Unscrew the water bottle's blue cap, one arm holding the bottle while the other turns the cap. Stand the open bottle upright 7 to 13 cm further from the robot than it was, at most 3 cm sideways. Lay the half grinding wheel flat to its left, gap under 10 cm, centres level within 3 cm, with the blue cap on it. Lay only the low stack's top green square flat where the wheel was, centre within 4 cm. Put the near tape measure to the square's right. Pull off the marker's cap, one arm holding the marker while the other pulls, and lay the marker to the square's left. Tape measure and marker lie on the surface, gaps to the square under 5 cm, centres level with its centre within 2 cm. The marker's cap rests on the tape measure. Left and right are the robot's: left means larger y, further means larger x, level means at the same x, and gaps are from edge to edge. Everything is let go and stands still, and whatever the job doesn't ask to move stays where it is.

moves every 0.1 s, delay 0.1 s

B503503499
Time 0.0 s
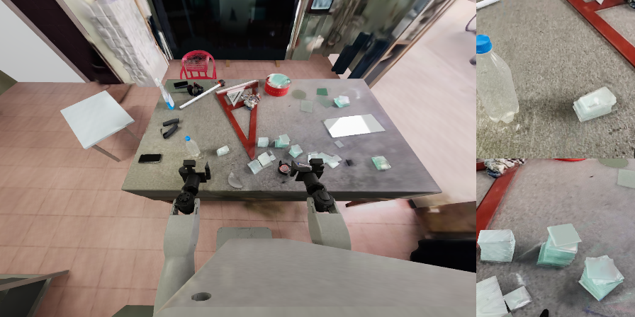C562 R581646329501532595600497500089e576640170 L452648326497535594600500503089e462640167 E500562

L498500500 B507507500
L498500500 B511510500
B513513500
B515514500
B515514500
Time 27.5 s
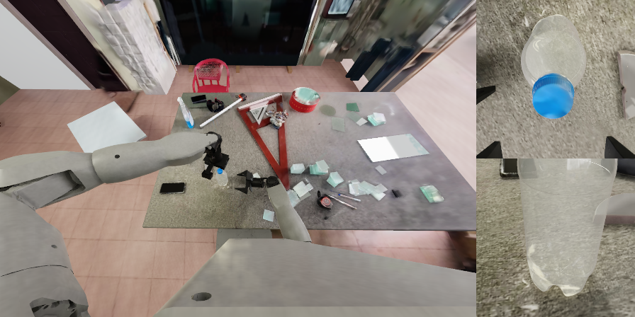C562 R498702317404526513513501599087e566651209 L476661323500600500406500534057e384581271 E500562

R497499507501500503500
R500500509501500503500
R499499508
R499498506
R500498504e507500504
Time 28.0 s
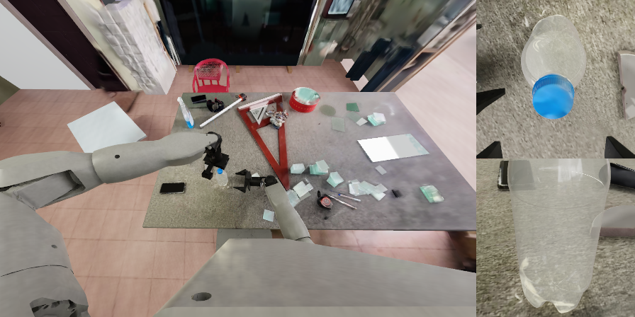C562 R496702319403522512512501599087e567651212 L476661323500600500406500534057e384581271 E500562

R500499502e506500502
R501500502
R503500503
R504500503
R502500502
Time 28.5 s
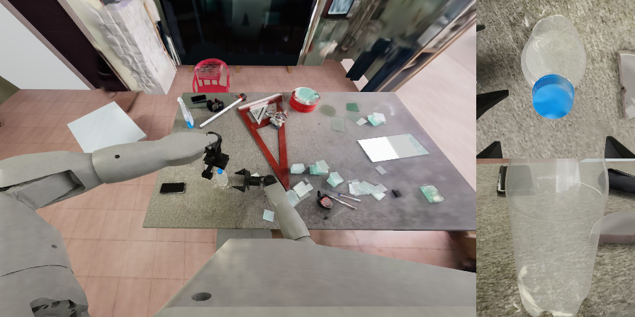C562 R495701319403521512512501599087e567651213 L476661323500600500406500534057e384581271 E500562

hold
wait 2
R495501501 L500504500500504500500
R490502501 L500508499500506500500
R480503502 L500516497500512500500
R471503502 L500523495500516500500
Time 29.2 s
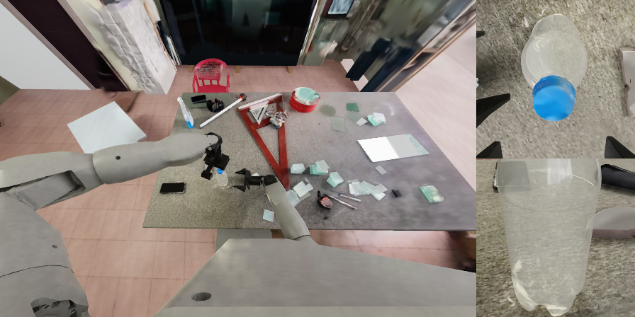C562 R495702320403522513513501599087e567651214 L477662323501600501408500540057e385581271 E500562

R464502502e492499511 L499526495499517501493
R467501503e495499512 L500524495499515501493
R481501504 L500511504501511501500
R490502506 L502496515503506500500
R488503503 L502497510502504500500
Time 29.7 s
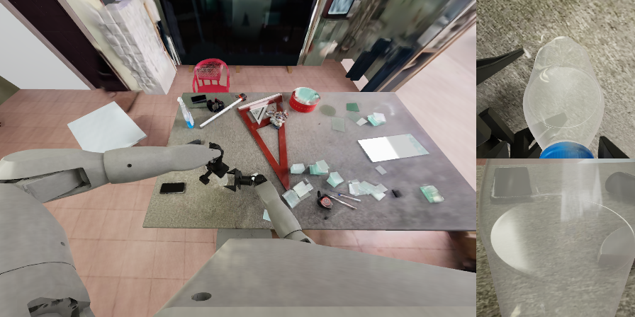C562 R481704321403522512512501599087e563651218 L476674320500600499420501560050e386579274 E500562

R486503501e501499508 L500503502501504501500
R485500502e503500508 L500504500500503500500
R489499502 L500502501
R497501503 L499499504500502501500
R496501502 L500499503
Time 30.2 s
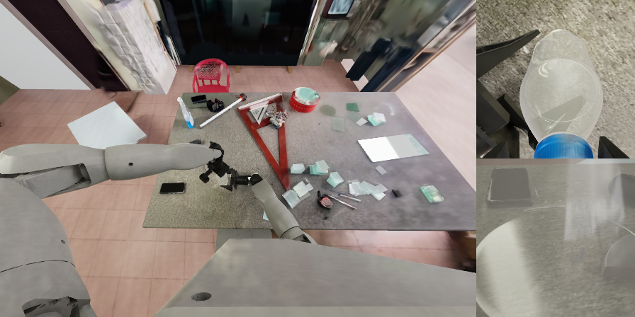C562 R475705322403522512512501599087e563651221 L476675320500600499423501564050e387577276 E500562

R493501500 L501497505
R491501501e504500506 L502497504
R492500501e506500507 L501498502
R496499501501500501462 L500499502501500500466
R502500503500501500462 L500500501501500500466
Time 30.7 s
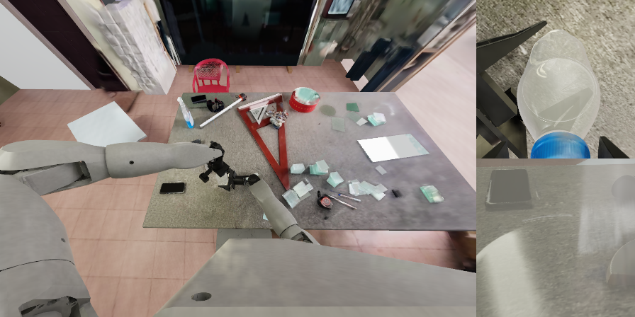C562 R472705322403521512512501599080e563650223 L476675321500600500424500565043e388576277 E500562

R502501500500500500476 L500500500500500500480
R501501499500500500488 L500500500500500500485
R501501499500500500489 L500500500500500500485
R501501499500500500489 L500500500500500500485
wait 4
L500499500500480500490
L500499500500461500490
L500499500500451500490e496526482
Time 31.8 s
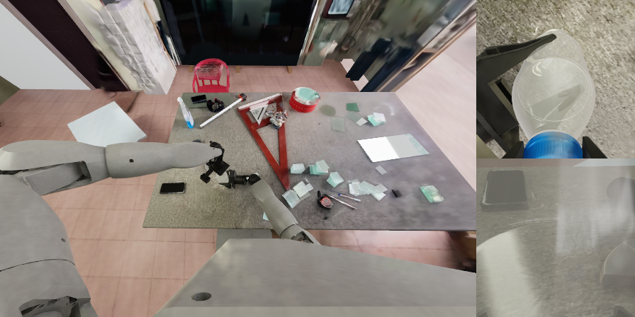C562 R472705322403521512513500599062e563650224 L476675321500600500415500552032e388577276 E500562

L499499500500449500490e496533477
L497500499500444500490e496536474
R499502498 L495502495498440500490e497533476
R499501498 L495502495498439500490e498528478
R499501499 L494501495498440501490e499523482
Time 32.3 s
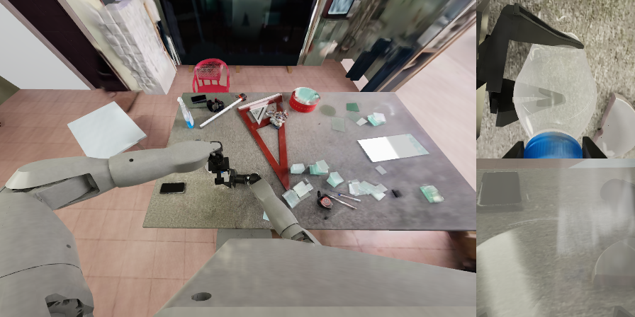C562 R473704324403521513514499599062e564650224 L478674322501600501402501479032e387587270 E500562

L494500496499440501490e500520484
L495500497499441501490e500518485
L495502496499440500490e501520484
L495503496499439501490e503523482
L495504496498438501490e504526481
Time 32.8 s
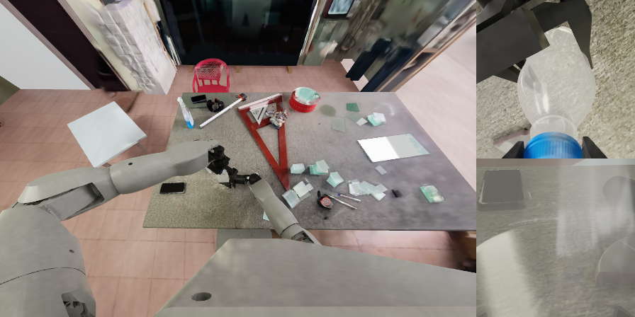C562 R473705323403521513513500599062e564650224 L478672322502600502449502414032e388596264 E500562

L494505494498437501490e541598428
L497507493498457500490e540591434
L498508490497466500490e537581440
L498507486496470499490e532569446
L495503487497474499490e526556453
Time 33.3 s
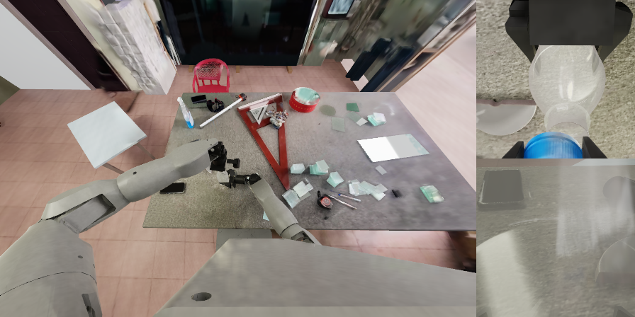C562 R473705323403521513513500599062e564650224 L478670325499600503489503401032e392608257 E500562

L494499487497479499490e520544461
L495499488497484499490e515532469
L498499488497490498490e510521479
L502503489498496499490
L502504492
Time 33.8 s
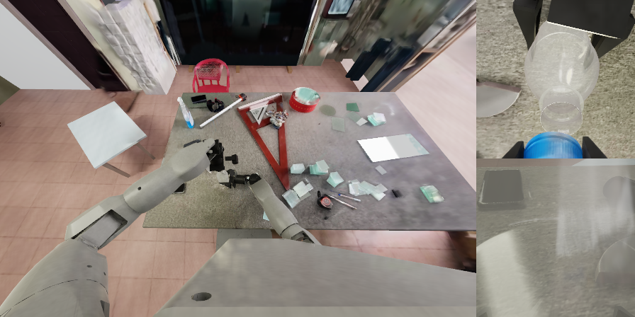C562 R473705323403521513513500599062e564650224 L476668323500600501510501400032e398620247 E500562

L502502498
hold
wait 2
L499494500500503500490
L499488501500507500490
L491488510500513500490
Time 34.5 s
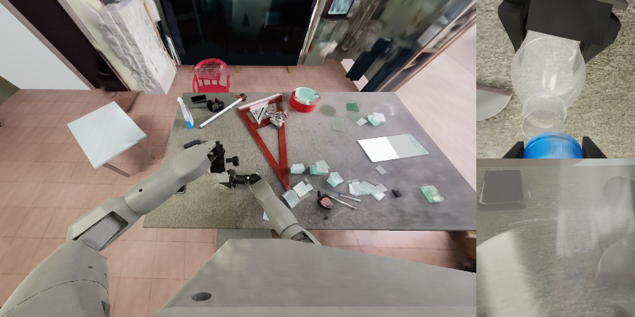C562 R473705323403521513513500599062e564650224 L477668321500600500508500400032e398620247 E500562

L482490521500517500490
Re507500503 L475496527500518500490e487480513
Re509500503 L472500530501517501490e485477515
R501495500 L469499531501517502490
R502489502500501500490 L470499532501517501490
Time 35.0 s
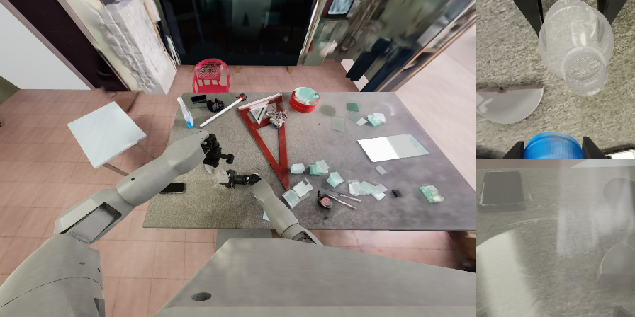C562 R473705323403521513514500599062e565650224 L469666331501600500476500403032e394614252 E500562

R505490514500503500490 L473501529500517500490
R506490527500505501490 L473501528500517500490e492480514
R508492536500505501490 L473502528500518501490e492479516
R510492544501506501490 L471499531500519501490
R509492545502506501490 L474502531501518500490
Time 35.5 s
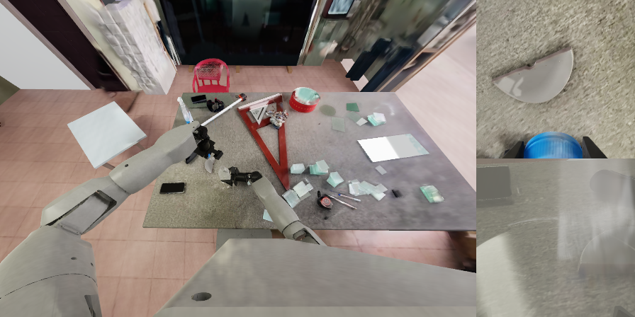C562 R476705329404523516517502599062e566650228 L457667344500600499446500416032e392607258 E500562

R508492542502506501490e503493530 L479510524501519500490
R504493535501505501490e503494527 L486519516500520501490
R506494531501504501490 L489525511499520501490
R504498521 L496529508499519500490
R502502514 L499532506500519500490
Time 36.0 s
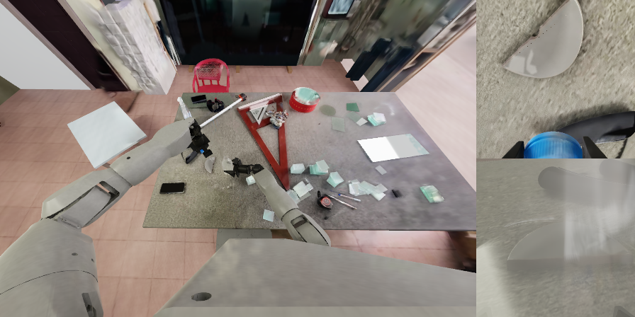C562 R480705344405523522523502597062e565647239 L448675354500600500420500440032e393605262 E500562

R499502508 L502535502500519500490
R498502505 L503537499499519500490
R499501504 L503536498499518500490
R499501503e506499505 L502536498500518500490
R500501503500501500529e507499505 L501535498499519500490
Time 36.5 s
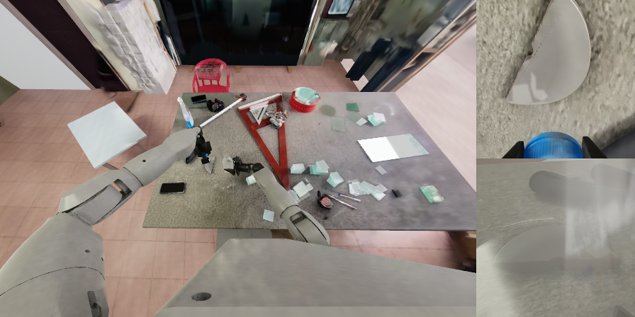C562 R480705347405521524524500597062e564646242 L449692356501600501405501470032e397608264 E500562

R501500503500500500529 L500533497499519501490e507498511
R502500502500500500520 L500532498499519501490e506494514
R502500502 L498526504500520501490
R501500502 L498518510501515500490
R501499502 L499518505500512501490
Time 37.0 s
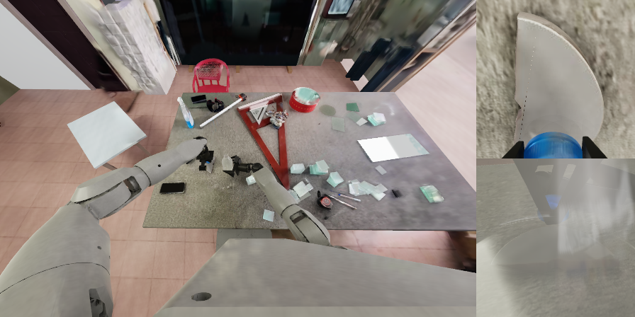C562 R480705347405521524524501597089e565646242 L449709354500600501400500505032e401608268 E500562

R505498500 L500519499499506500490e505490515
R510497497 L500517498e504489515
R523496493 L499507505
R531497489 L498499512
R538500486 L498500505501500501520
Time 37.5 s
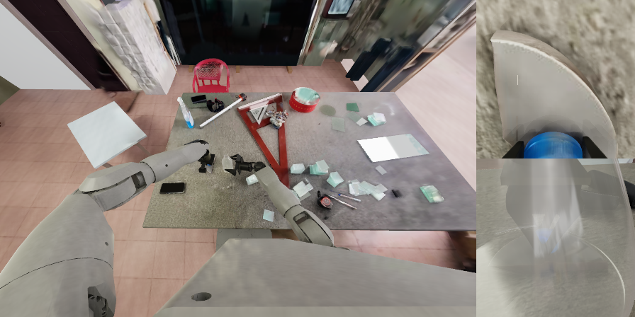C562 R484702348405520524524499597089e570647241 L450717354500600499401500513032e404606273 E500562

R539500486499501498500e533504480 L500502500500500501520e499490508
R537500484498501494500e535503477 L500502499500500500515e499489509
R537500483497501491500 L500496504
R535501483497501491500 L498498503
R535502482497501491500 L498495499
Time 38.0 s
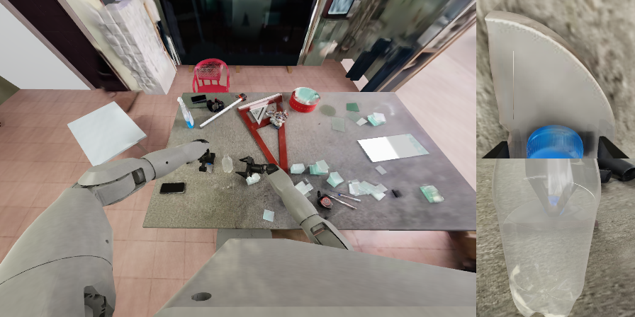C562 R502700342407528525526501597089e585648231 L450716355500600501401500513049e404603276 E500562

R536501482497502491500 L498491497
R536500483497502491500 L498487499
R532501484497501492500 L497476500
R529502485497501492500 L497465502
R523501488498501494500 L497465504
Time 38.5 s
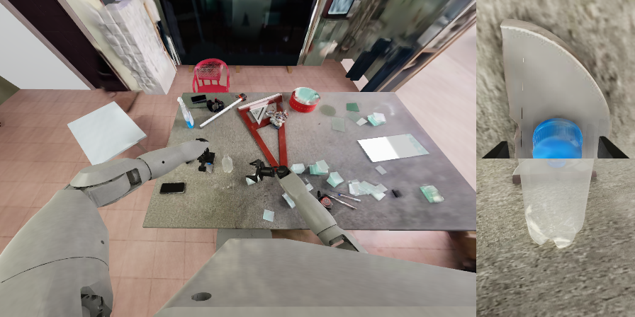C562 R518700335413543525529501596089e599647222 L450711354500600500401500513049e401601275 E500562

R526500487498501493500 L496475504e488481504
R532500484497501492500 L497483501e492484504
R535500483497501491500 L498484502
R537502483497501490500 L499489503
R535501482497501490500 L498496501
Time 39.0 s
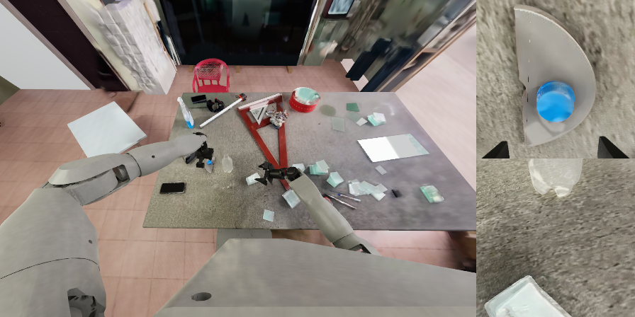C562 R533699330420555525531501595089e610644215 L450700355500600500401500513049e396595275 E500562

R534500482497501491500
R535500483497501491500
R535501483497501491500
R535500482496501491500
R535501481496501491500
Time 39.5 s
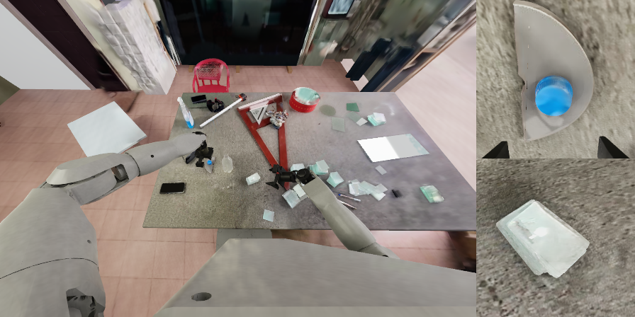C562 R550698323431568524534500594089e622639209 L449699355500600500401500512049e396594275 E500562

R535501482497501491500
R535501482497501491500
R535501481496501491500
R535501481496501491500
R535501482496501491500
